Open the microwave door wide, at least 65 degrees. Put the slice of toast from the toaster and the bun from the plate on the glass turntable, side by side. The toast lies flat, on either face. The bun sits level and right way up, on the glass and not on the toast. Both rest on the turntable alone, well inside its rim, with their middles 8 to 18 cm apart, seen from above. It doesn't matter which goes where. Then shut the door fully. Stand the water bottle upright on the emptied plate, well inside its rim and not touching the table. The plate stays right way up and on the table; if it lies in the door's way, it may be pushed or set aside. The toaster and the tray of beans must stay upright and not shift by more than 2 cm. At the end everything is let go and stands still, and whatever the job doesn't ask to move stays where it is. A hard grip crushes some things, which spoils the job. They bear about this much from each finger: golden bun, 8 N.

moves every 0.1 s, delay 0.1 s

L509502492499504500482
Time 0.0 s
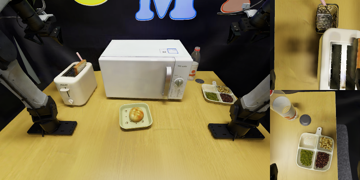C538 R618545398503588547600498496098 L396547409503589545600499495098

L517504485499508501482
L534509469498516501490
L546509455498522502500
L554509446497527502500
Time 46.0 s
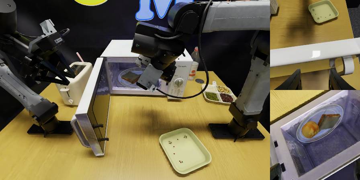C538 R516560361483573566417453530089 L452548329574567495493500400035

R562462500479545542500
R565465507480547542500
R569472517481548541500
R571481521481549539500
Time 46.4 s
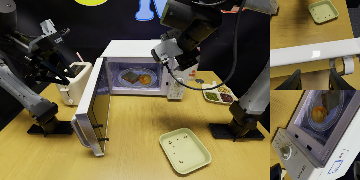C538 R534548363481576562460436566089 L452548329574567495493500400035

R571491528483548536500
R569496532484546535500
R565500536486544534500
R558499538489542535500
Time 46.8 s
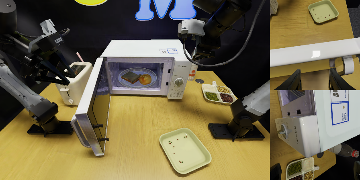C538 R560544376490579561521442579089 L452548329574567495493500400035

R546501543492540535500
R538503549494538535500
R527506558497536535500
R519509566500535534500
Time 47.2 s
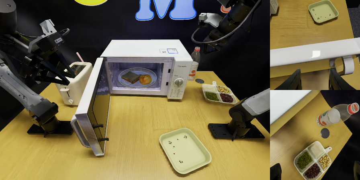C538 R583547391500583556572461558089 L452548329574567495493500400035

R509512572503533532500
R503512575506532530500
R500507569508529527500
R500501563509527524500
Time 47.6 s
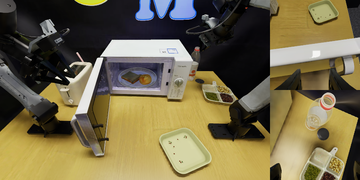C538 R591556412503586551594481526089 L452548329574567495493500400035

R498490549511521520500
R496484539512517516500
R494481524511510512500
R494481515509506510500
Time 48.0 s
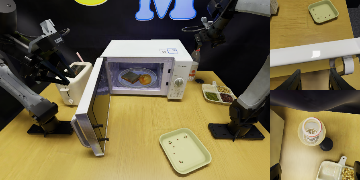C538 R593560425504586552600492505089 L452548329574567495493500400035

R494482510508503508500
R494483509508501507500
R494484508507501506500
R494485508507500506500
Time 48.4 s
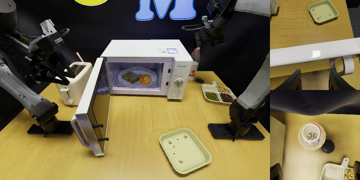C538 R593559426504585553600495501089 L452548329574567495493500400035

R495486507506500505500
R497489504505500504500
R498492501503500502500
R499495499
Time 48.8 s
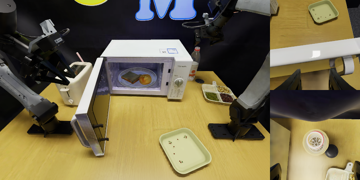C538 R592557428501583556600499501089 L452548329574567495493500400035

R500496498
R500496498
R500497498
R500498499
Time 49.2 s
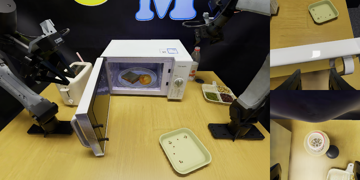C538 R592556429500582557600500501089 L452548329574567495493500400035

hold
hold
hold
R500501500500500500474 L498512500499500500465
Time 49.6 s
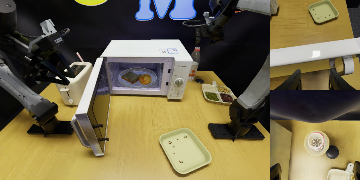C538 R592556428500581558600500501089 L452548329574567495493500400035

R500500500500500500474 L496524500499500500465
R500501500500500500486 L499543499500501500485
L505554498
L520544498
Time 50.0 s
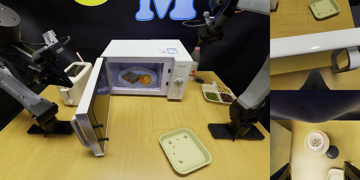C538 R592556428500581558600500501064 L450557330573568495493500400000

L533528498499500497500
L553508498497495495500
L565502495497493495500
L574500500498487496500
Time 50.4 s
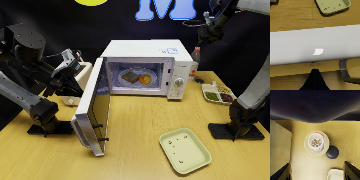C538 R592555429500581558600500501064 L458567332572569501500501400000

L579496507498482494500
L579488520498477491500
L579481528498475488500
L574480538498474488500
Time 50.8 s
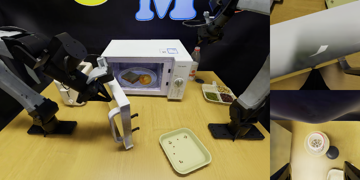C538 R592555429500581558600500501064 L476572333566574511513503401000

L570480543499473488500
L564482550499473489500
L558485555500473491500
R500508504 L550488561500474492500
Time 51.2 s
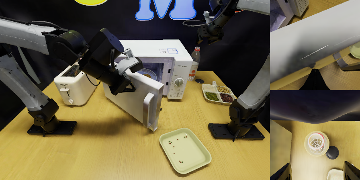C538 R592555429500581558600500501064 L500570347564571530541502409000

R500514510 L544489564501474493500
R500521516 L534491560501476494500
R499525522 L526493555502479495500
R500530526 L516496543501483497500
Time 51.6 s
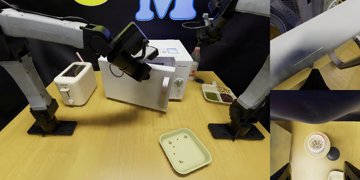C538 R592558430499581559600500501064 L513568365557569545562500421000

R500533528 L510499534501487498500
R500529524 L506501527501489499500
R500522519 L503503523501491500500
R500515513 L502504522501492501500
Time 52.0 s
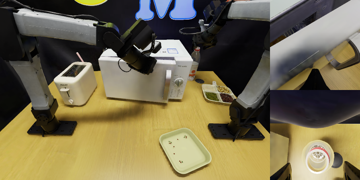C538 R591566436500581558600500500064 L517567375554567552571498429000

R501511509 L502504521500492501500
R501510507 L501504517501493501500
R501511505497499499500 L500505512501495501500
R501512504497499499500 L499506508501496502500
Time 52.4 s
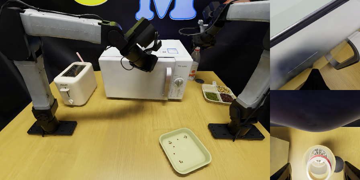C538 R591566438500580560600501500064 L518566379551567554574498433000

R501512504497499499500 L500506507500497502500
R501509503497499499500 L500506507500497502500
R501505502 L500506507500497502500
L499505506
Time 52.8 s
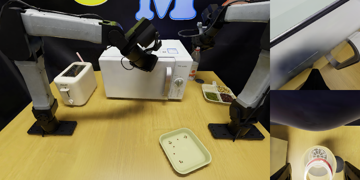C538 R592569439500582558600500500064 L518566379550567555575498434000

R500498500 L499504504
R500497500 L499502503
R500497500 L499502503
R500497500 L499502503
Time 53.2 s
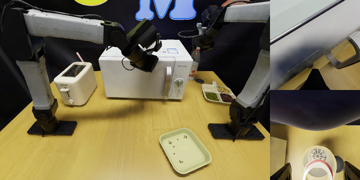C538 R592570439500582557600500501064 L518567380549567555575499434000

R500497500 L499502503
L499501503
L499502503
L499501502
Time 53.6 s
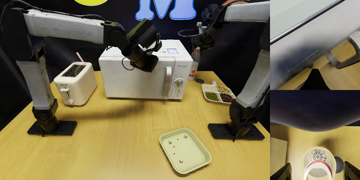C538 R592569439500581558600500501064 L518567380549567555575499434000

L499501502
L499501502
L499501502
L499501502
R500500500500500500460 L499501502
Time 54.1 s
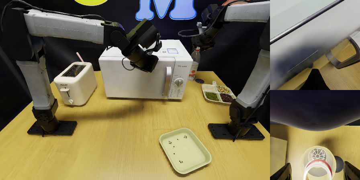C538 R592569439500582558600500501064 L518567380549567555575499434000

R500500500500500500460 L499501502
R500500500500500500475 L499501502
R500500500500500500493 L499501502
R500500500501500500494 L499500502
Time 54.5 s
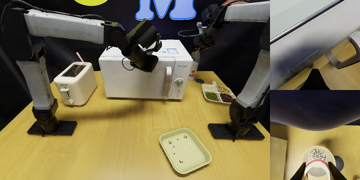C538 R592569439500582557600500501026 L518567380549567555575499434000

R500500500501500500495 L499501502
R500500500501500500505 L499501502
R500491499 L493494493
R500481499 L487487483
R500469498 L470475469500502500500
R500461497 L455463455500505500500
R500471494 L447457451498509499500
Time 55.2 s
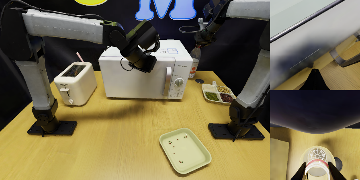C538 R592561440499580560600500501025 L513567379545568558578502438000

R500484492496500499500 L447459451496513499500
R500499492494500499500 L457476463495513501500
R500505494494500499500 L467492469495512504500
R500506495496500499500 L483503472495512505500
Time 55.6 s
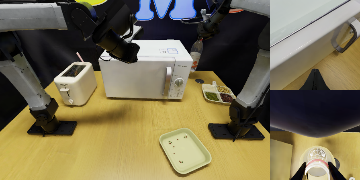C538 R592554439499580560600500501025 L499552372549565558576500435000

R499504497 L493506473495512504500
R499502498 L497504475495511502500
R499501498 L499501475494511500500
L500500476494511499500
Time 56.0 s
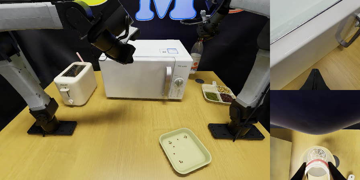C538 R592555438500581558600500501025 L495554371547567557576503435000

L500499475494511499500
L500498478495509499500
L501498484496507499500
L501501492498504500500
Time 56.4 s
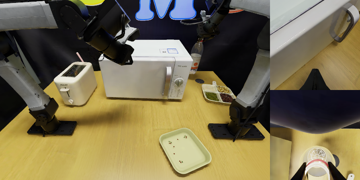C538 R592555438500581558600500501025 L495553367550569553572501430000

L501502497
hold
hold
hold
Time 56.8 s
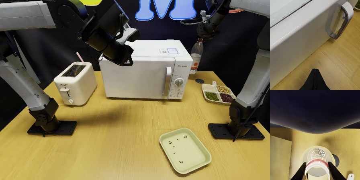C538 R592555438500581558600500501025 L495554365552570549569499428000

hold
R499500488500498500500
R497501476500496500500
R493500454500492500500
R489493439502489501500
R485488430504486502500
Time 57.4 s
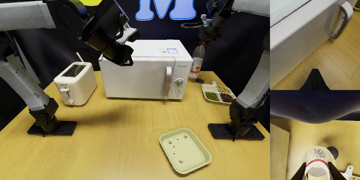C538 R592558429500584555600498503025 L495554365552570549569499427000

R484489428503485502500
R484496427501485502500
R485502427499485501500
R484506425497484501500
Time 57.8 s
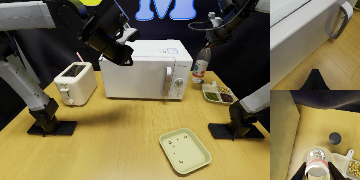C538 R589554410493581559599499514025 L495554365552570549569499427000

R484505424497483501500
R480506425496481500500
R477508426496479500500
R472510429495475499500
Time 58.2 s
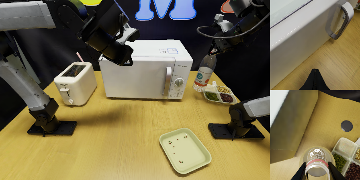C538 R582553383479579557593499535025 L495553365552570549569500428000

R471510432495475498500
R468509439496474498500
R467508446497475498500
R468506452498477498500
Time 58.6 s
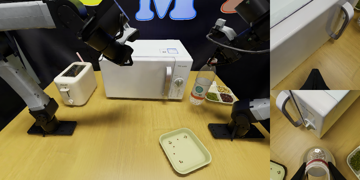C538 R568554359459580543573500569025 L495553365552570550569500428000

R468505454499477499500
R468503453499476499500
R467500451500475501500
R467498446500474502500
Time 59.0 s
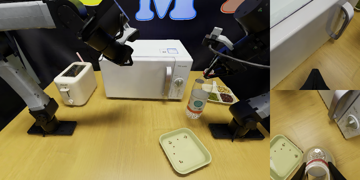C538 R557556341450583525544499590025 L495553365552570550569500428000

R466495442499473504500
R467493439499473505500
R468492438498473506500
R475503450498479506500
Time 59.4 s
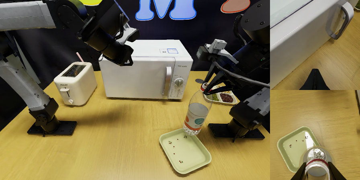C538 R548557322447584508512498599025 L495553365552569550569500428000

R480514463498484505500
R489522479497491504500
R493527488498495503500
R495520492497497504500
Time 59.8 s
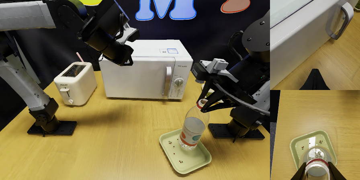C538 R543564312446584501497497600025 L495553365552569550569500428000

R495512493497497505500
R495503494497498505500
R496501494497498503500
R498500495498498502500
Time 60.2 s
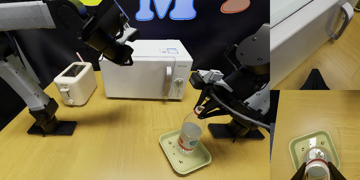C538 R542568311444583500497498600025 L495553365552569550569500428000

R499501496498498501500
R500501496
R500502496
R500501497
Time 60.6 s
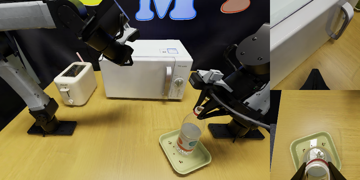C538 R542568311443582499496499600025 L495553365552569550569500428000

R500500498
hold
hold
hold
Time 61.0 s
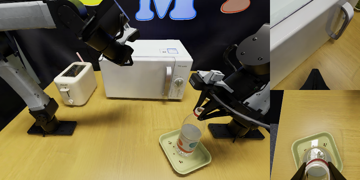C538 R542568310443582497495500600025 L495553365552569550569500428000

hold
hold
hold
R500500501500500500535
R500500501500500500535
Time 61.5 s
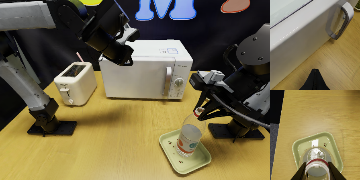C538 R542568310443582497494500600032 L495553365552569550569500428000

R500500501500500500521
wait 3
R506492500
R512484501
R521471502
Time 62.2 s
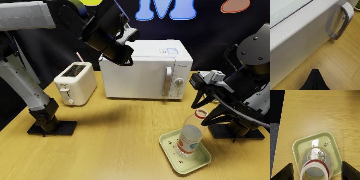C538 R542568310443582496494500600059 L495553365552569550569500428000

R527459502
R529457505
R530463509502504499500
R525477511503505497500
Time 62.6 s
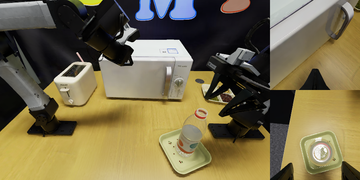C538 R549555308440580492490503599059 L495553365552569550569500428000

R521485511504505496500
R513494511504505496500
R507497509504505497500
R503499508503504499500
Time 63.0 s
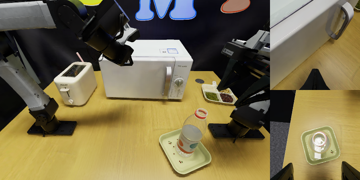C538 R554550309442581492491503600059 L495553365552569550569500428000

R502498506503503500500
R501497505502503500500
R500498504502503500500
R500497504
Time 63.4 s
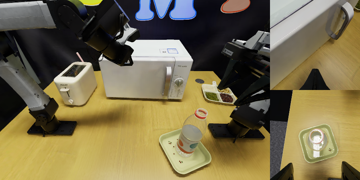C538 R555550310443582495493501600059 L495553365552569550569500428000

R500498502
hold
hold
hold
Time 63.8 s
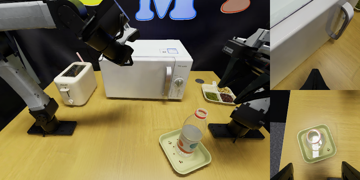C538 R555550311442581497495501600059 L495553365552569550569500428000

hold
hold
hold
hold
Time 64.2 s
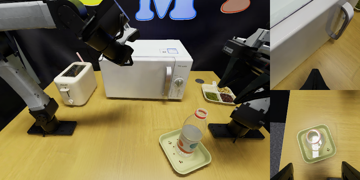C538 R555550311442581497495501600059 L495553365552569550569500428000

hold
hold
hold
hold
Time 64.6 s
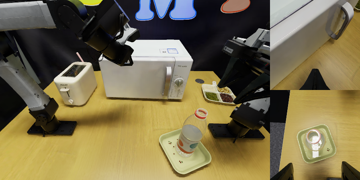C538 R555550311442581497495501600059 L495553365552569550569500428000

hold
hold
hold
hold
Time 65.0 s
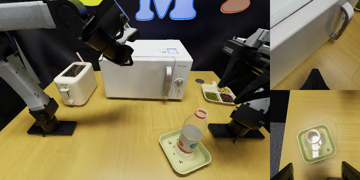C538 R555550311442581497495501600059 L495553365552569550569500428000

done
